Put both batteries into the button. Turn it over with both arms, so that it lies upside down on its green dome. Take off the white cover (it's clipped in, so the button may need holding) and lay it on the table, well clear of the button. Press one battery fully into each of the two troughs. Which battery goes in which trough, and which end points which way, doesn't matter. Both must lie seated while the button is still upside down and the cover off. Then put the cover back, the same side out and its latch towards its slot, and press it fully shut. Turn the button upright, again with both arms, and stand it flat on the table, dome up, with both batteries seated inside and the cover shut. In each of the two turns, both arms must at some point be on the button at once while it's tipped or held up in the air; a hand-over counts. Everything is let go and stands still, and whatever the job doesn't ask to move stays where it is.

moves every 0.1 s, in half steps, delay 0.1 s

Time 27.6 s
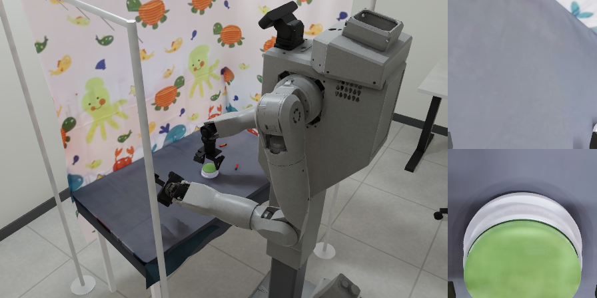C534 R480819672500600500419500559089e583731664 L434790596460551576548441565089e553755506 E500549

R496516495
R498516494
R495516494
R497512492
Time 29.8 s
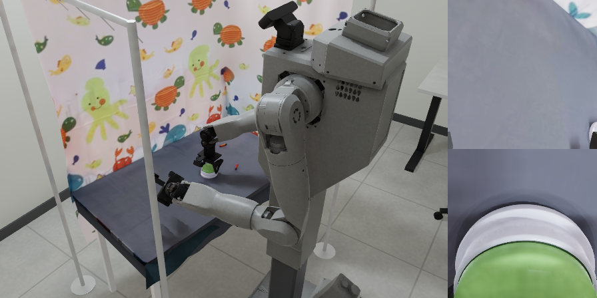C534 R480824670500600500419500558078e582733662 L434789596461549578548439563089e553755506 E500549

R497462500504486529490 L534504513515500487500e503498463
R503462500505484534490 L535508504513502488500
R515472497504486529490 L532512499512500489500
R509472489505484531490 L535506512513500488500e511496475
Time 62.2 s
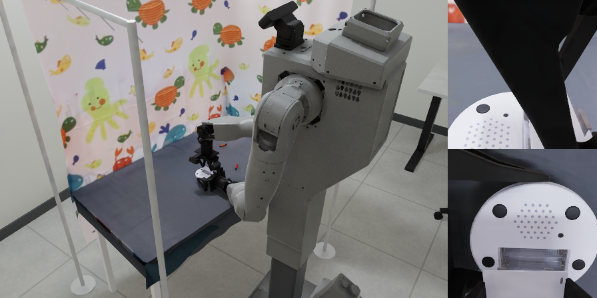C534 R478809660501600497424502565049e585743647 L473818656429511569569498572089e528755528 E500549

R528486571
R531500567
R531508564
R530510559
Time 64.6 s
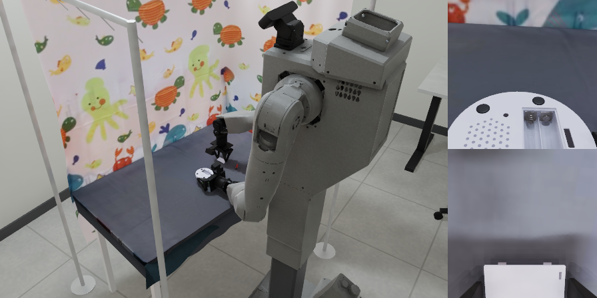C534 R495826697501600499425502566063e589738656 L473818656429511569569498572089e528755528 E500549

R499504498
R499504498
hold
hold
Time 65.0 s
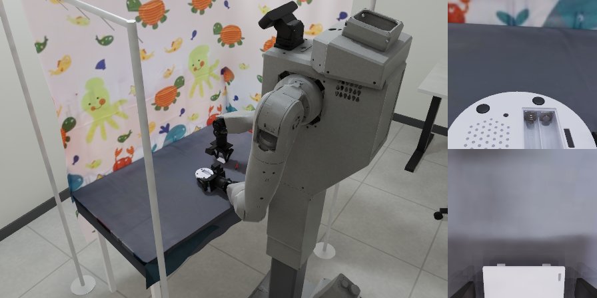C534 R495826697501600499425502566063e589738656 L473818656429511569569498572089e528755528 E500549

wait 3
R498488501
R500476503
R503462508504484499500
R503452515510468500500
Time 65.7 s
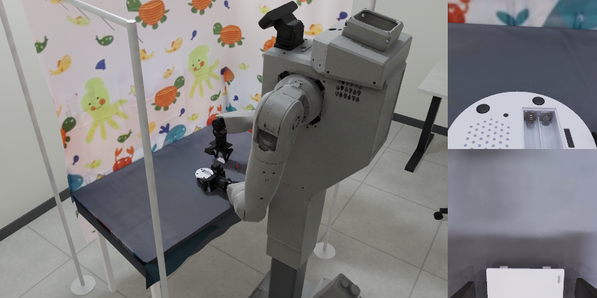C534 R494824696501600499423502564063e589738657 L473818656429511569569498572089e528755528 E500549

R508450529512464499500
R508450536509464499500
R507456544509464499500
R506460550512464499500
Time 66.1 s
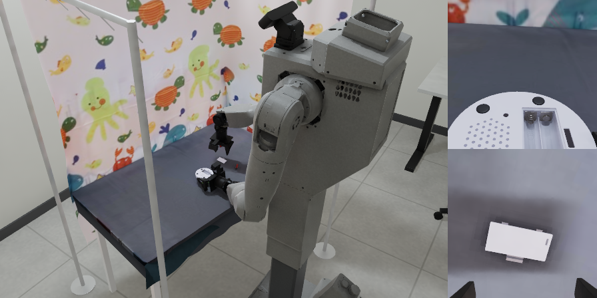C534 R495816700501600505409499542063e593734663 L473818656429511569569498572089e528755528 E500549

R506468553512464499500
R506474553512462499500
R508480556512464499500
R509486557510464500500
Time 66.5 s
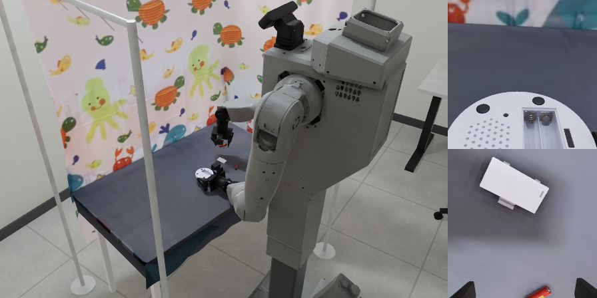C534 R495810710499599513401497512063e596728669 L473818656429511569569498572089e528755528 E500549

R508494559509464499500
R510500562510466497500
R508506559512466499500
R507510551510466497500
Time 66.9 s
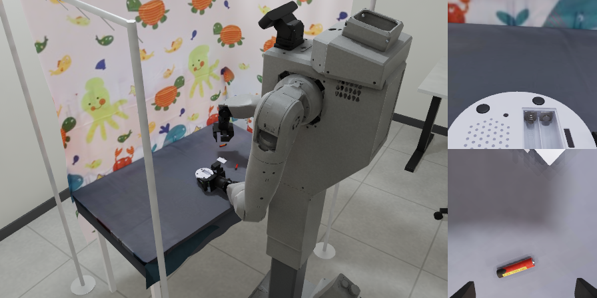C534 R496810719495598517401497488063e596725673 L473818656429511569569498572089e528755528 E500549

R508508536506480498500
R505508528504484499500
R503512525506482498500
R503512525506484498500
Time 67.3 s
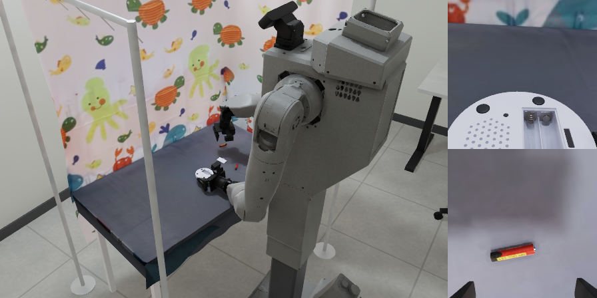C534 R496813725492598521404498471063e596723675 L473818656429511569569498572089e528755528 E500549

R502510520504488499500
R502506513503492500500
R501506512504488499500
R500510510504484499500
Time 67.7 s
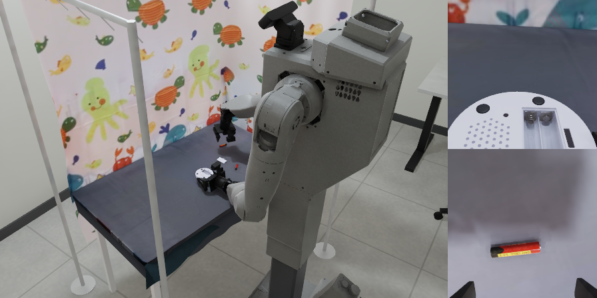C534 R496815727490597522407499463063e595722676 L473818656429511569569498572089e528755528 E500549

R504512512506482498500
R503510515506482498500
R505504511503490498500
R504498509
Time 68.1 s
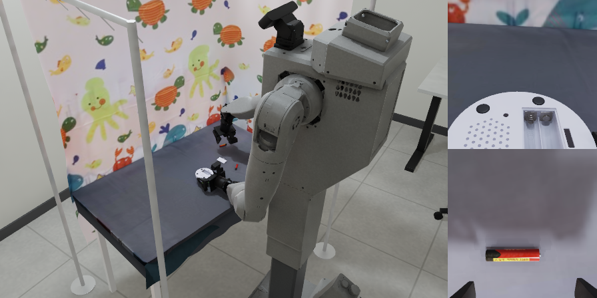C534 R496818728487596524413501451063e594721676 L473818656429511569569498572089e528755528 E500549

R502498506
R503498505
R503498505
R502498503
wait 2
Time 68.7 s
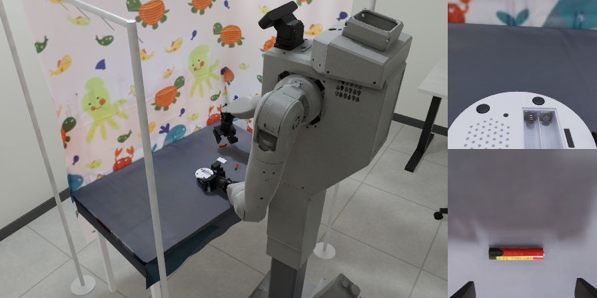C534 R496818729488596524413501451063e594721677 L473818656429511569569498572089e528755528 E500549

hold
hold
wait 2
R503516505
R504530509
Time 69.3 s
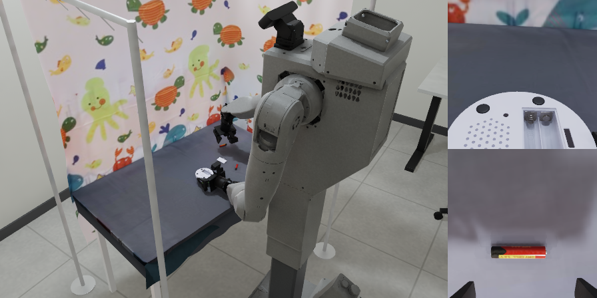C534 R496818730488596524413501451063e594721677 L473818656429511569569498572089e528755528 E500549

R504534509500498500500
R500530500
R495522496
R493512497
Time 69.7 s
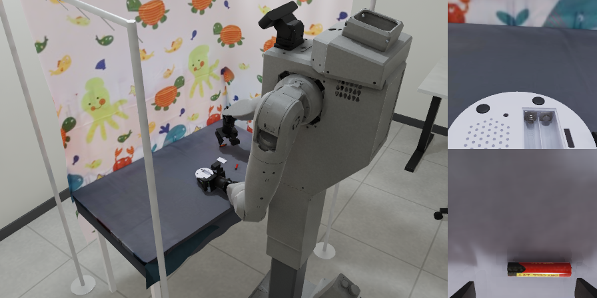C534 R498823732488596524413502451063e592722676 L473818656429511569569498572089e528755528 E500549

R494512499
R494514499
R494518499
R492512496
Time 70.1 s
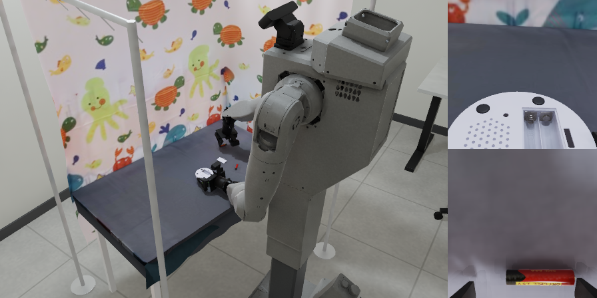C534 R498825733488596525413502451063e590722675 L473818656429511569569498572089e528755528 E500549

R495514493
R495514493
R498512494
R497506495
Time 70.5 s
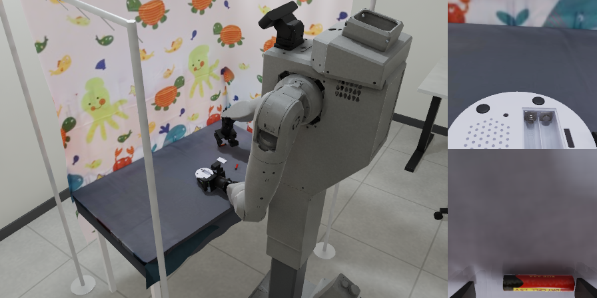C534 R497826734488596525413502450063e588722675 L473818656429511569569498572089e528755528 E500549

R497504495500498500495
R498504494500498500495
R498504494500500500490
R498504494498500501490
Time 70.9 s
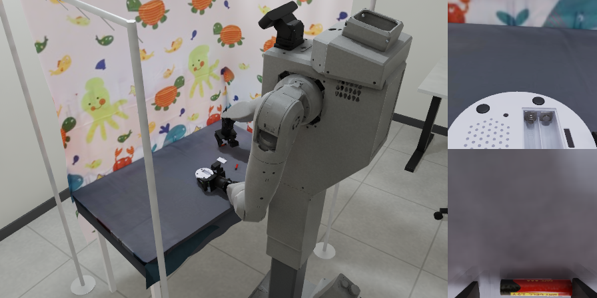C534 R497826734488596525413502450054e588722674 L473818656429511569569498572089e528755528 E500549

R497502495498500501490
R498502497500500500490
R499500498500500500490
R499500498500500500490
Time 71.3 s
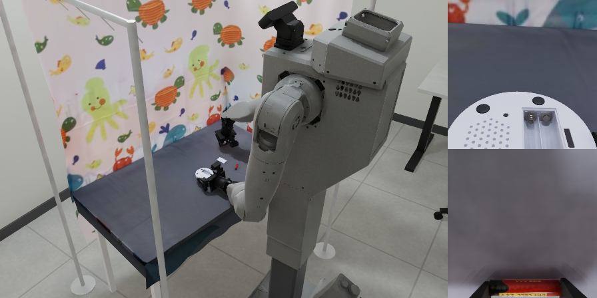C534 R497827733488596525413502450043e588722674 L473818656429511569569498572089e528755528 E500549

R499500498500500500495
R500500500500500500495
R500500500500500500495
R500500500500500500505
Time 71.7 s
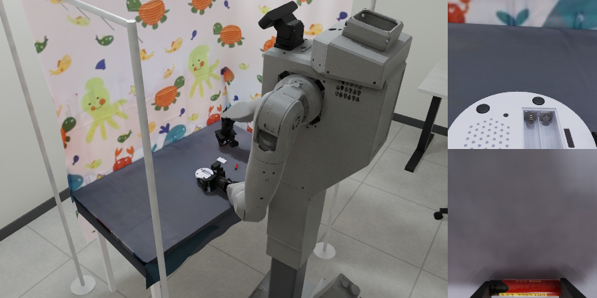C534 R497827733488596525413502450043e589722675 L473818656429511569569498572089e528755528 E500549

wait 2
R498480497
R498456494
R490436473495514503500
R497426468493532500500
R491434450491538501500
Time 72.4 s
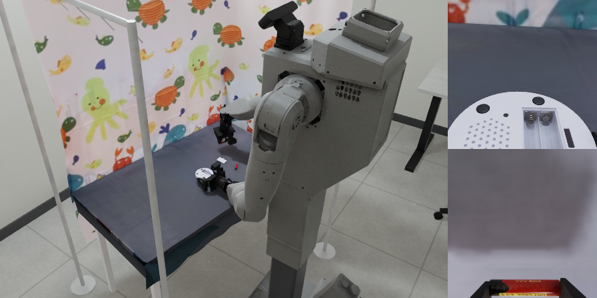C534 R495817729490597524410501457043e592722675 L473818656429511569569498572089e528755528 E500549

R483450428490536503500
R479468419490530503500
R482478420491528501500
R486484439493522500500
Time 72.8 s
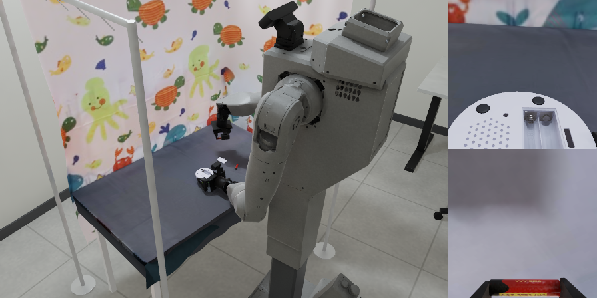C534 R493806718495598520402498482043e595724674 L473818656429511569569498572089e528755528 E500549

R484486440493522500500
R482484437493528500500
R482486444494522502500
R478490435492520503500
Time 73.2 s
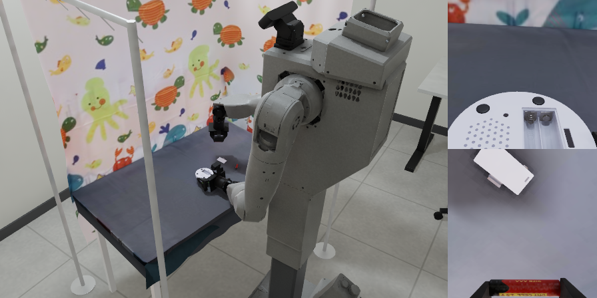C534 R490803706498599517400498500043e594727670 L473818656429511569569498572089e528755528 E500549

R483494431491528501500
R486496439492524503500
R481496435492522503500
R483498431493526500500
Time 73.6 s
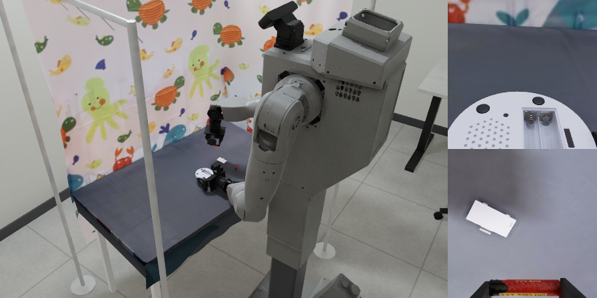C534 R486801693500599512402497520043e591731665 L473818656429511569569498572089e528755528 E500549

R484498440493522500500
R479500434491522501500
R481504432491528501500
R482504441494522502500
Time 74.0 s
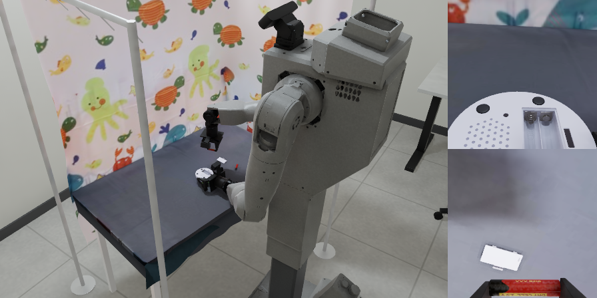C534 R483801682501600508407498536043e589734661 L473818656429511569569498572089e528755528 E500549

R482510434493522500500e487510482
R482512430493528500500e484510482
R485510444493522500500
R483512448494518502500
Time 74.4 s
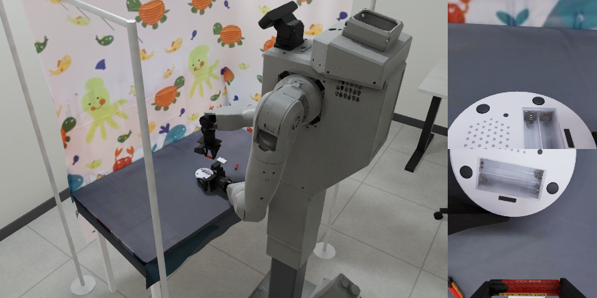C534 R480804669502600503415500553043e586737657 L473818656429511569569498572089e528755528 E500549

R487518455496520501500
R489520461496518501500
R493522463496514501500
R496516478497510500500
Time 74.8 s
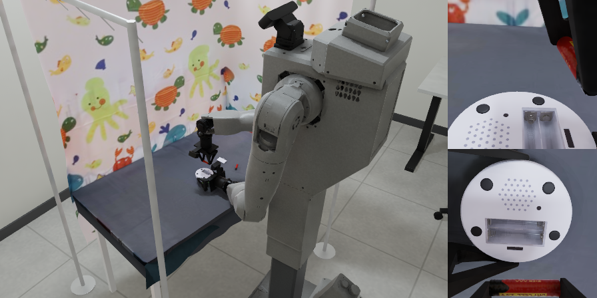C534 R476805660500600499422501563043e583740652 L473818656429511569569498572089e528755528 E500549

R497516490
R499516496
R500516497
R498516497
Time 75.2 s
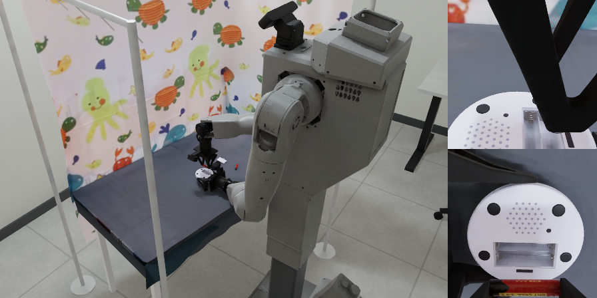C534 R476808658500600498424502565043e583742649 L473818656429511569569498572089e528755528 E500549

R499518496
R500516493
R501514494
R502510499
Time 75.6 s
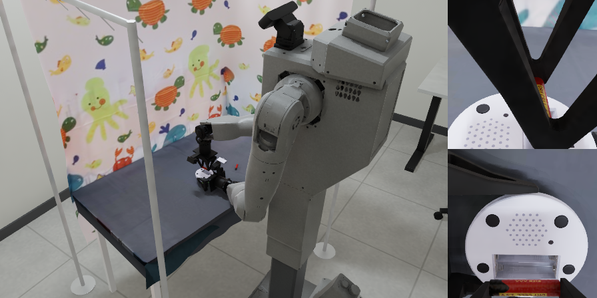C534 R475811657500600498424502565043e582742648 L473818656429511569569498572089e528755528 E500549

R501506502
R502502503
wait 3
R501506502
R503508500
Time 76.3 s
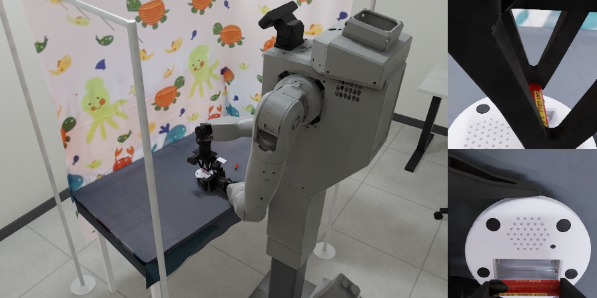C534 R475811656500600498424501565043e582743647 L473818656429511569569498572089e528755528 E500549

R503516500
R502522499
R502522496
R501512494
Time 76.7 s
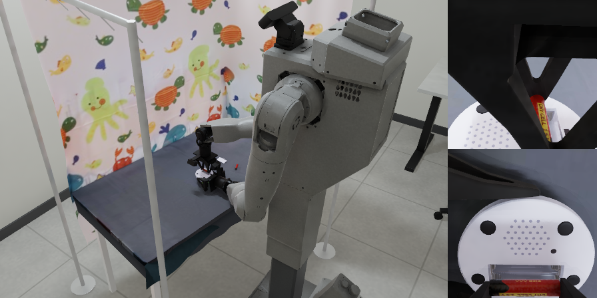C534 R476814657500600499424501565043e582743646 L473818656429511569569498572089e528755528 E500549

R500510497e500508483
R500510500e499510481
R499514496
R499512496
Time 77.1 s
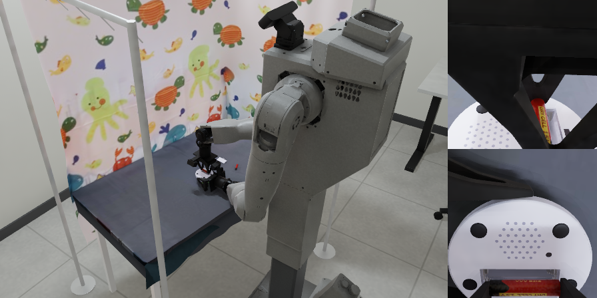C534 R475816658500600499425501566043e581744644 L473819656429511569569498572089e528755528 E500549

R497510500
R497510502
R498508504
R500504503
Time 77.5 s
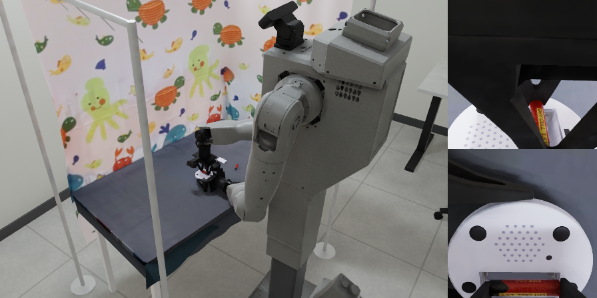C534 R475817657500600498424501565043e580744643 L472819655428512569569498572089e528755528 E500549

R501504502
R501504502
R501504502
R501504502
R501504502
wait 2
R501496502
R501488502
R504492495
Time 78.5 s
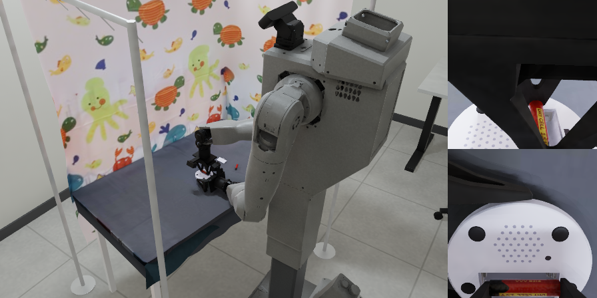C534 R474817657500600498425502566043e580744643 L472819655428512569569498572089e528755528 E500549

R505496489
R504502492
R503506493
R499506496
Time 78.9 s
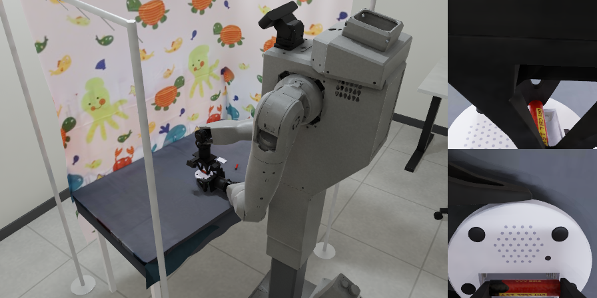C534 R474816657500600499425500566043e580744643 L472819655428511569569498573089e528755528 E500549

R499508498e498506487
R502504499e499506488
R501504494
hold
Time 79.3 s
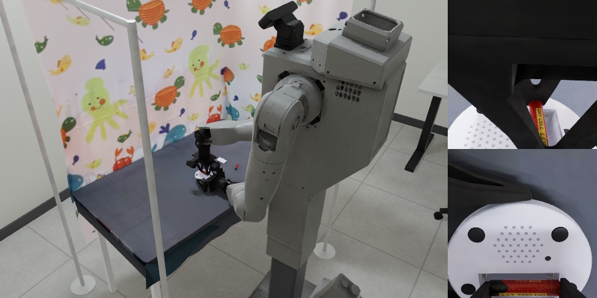C534 R474817657500600498425502566043e580745641 L472819655428512568569498573089e528755528 E500549

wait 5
R502494499
R502488499
R503492493
R505496487
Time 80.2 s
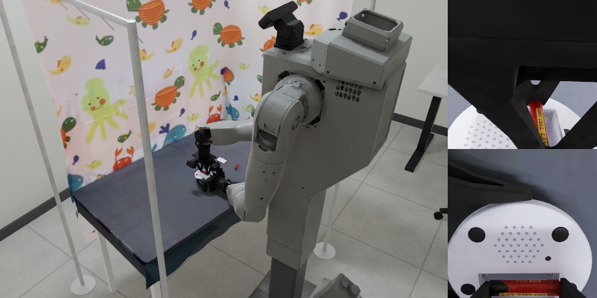C534 R474817657500600499424500565043e580745641 L472819655428511568569498573089e528755527 E500549

R503500490 L500504500
R501504494 L500504500
R499504496
R499504498
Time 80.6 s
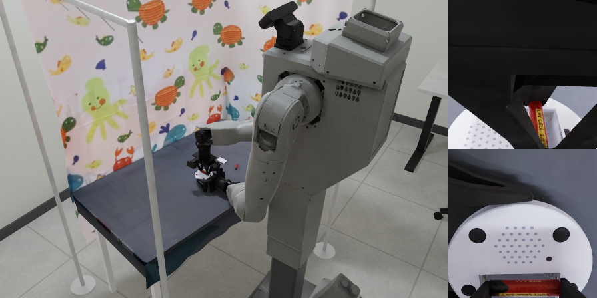C534 R474817657499600500424500565043e580745641 L472819655428512568569498573089e528755527 E500549

hold
hold
hold
hold
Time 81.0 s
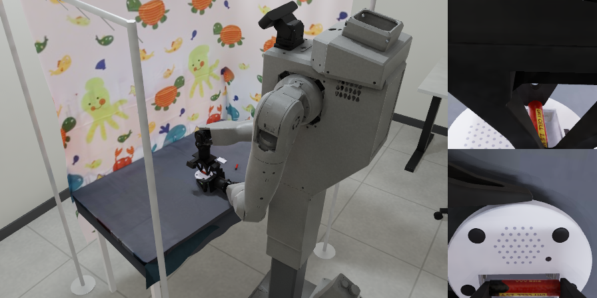C534 R474817657500600499424500566043e580745641 L472819655428512569569498573089e528755527 E500549

R500494497
R500488500
R504490495
R503492488
R501500492
R498504494
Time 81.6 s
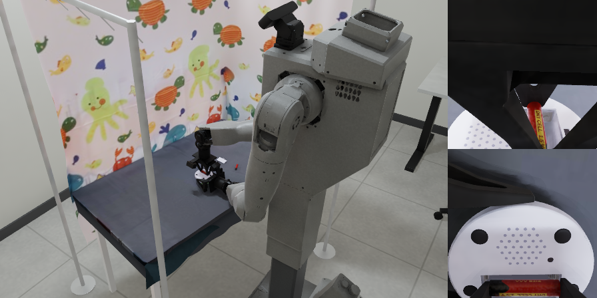C534 R474817656500600499425500566043e580745641 L472819655428511569569498573089e528755527 E500549

R496502498
R494500502
R494498502
R496496501
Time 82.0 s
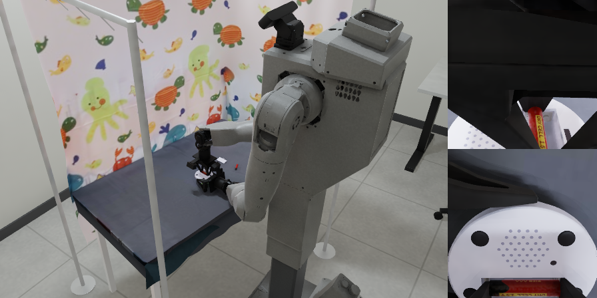C534 R475818656501600499425501566043e580745641 L472819655428512569569498572089e528755527 E500549

R494496499e500504493
R494496499e500504493
R497498495
R496496498
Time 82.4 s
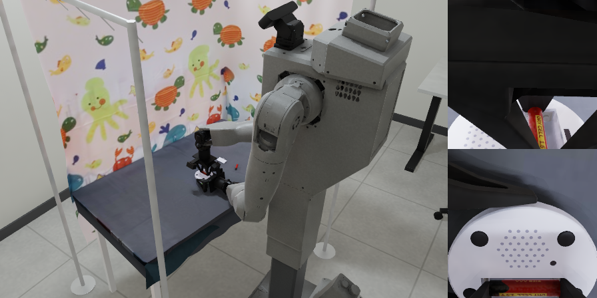C534 R474818656501600498425502566043e579745640 L472819655428512569569498572089e528755527 E500549

R497496500
R497496500
R497496500
hold
R497498500500502503514
R499500498501500502512
R502502499500500500508
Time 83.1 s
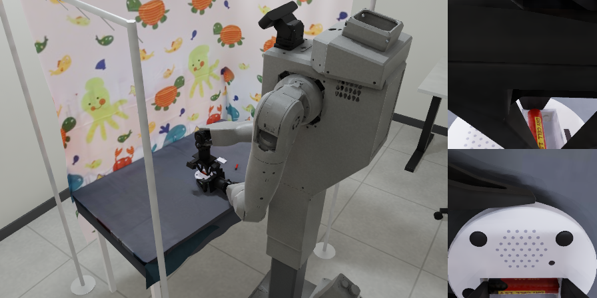C534 R474818657499600499425500566050e580745640 L472819655428512569569498573089e528755527 E500549

R504500495
R505500497
hold
R502484499500500500510
